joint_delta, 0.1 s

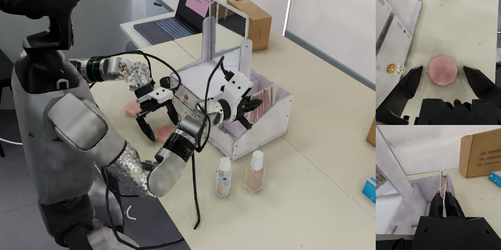R joints -38 -19 13 -2 43 29 -29, 435 -96 137, 98 9 -17, 6 -98 -18, 3. L joints -31 43 -30 -24 -12 56 -50, 246 41 18, 16 -64 -75, -97 -25 1, 79. Camera -95 -693 712, 38 67 -64, 87 -49 0

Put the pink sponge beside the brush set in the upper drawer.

R499503493533501487523497 L502497493504505497505461
